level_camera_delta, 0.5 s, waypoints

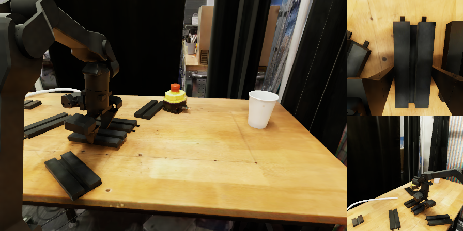R -217 299 495, -17 98 4, 23 0 97, 59. Camera 325, 0 43 90, 100 -1 0

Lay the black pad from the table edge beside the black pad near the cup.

R500509500500500500465
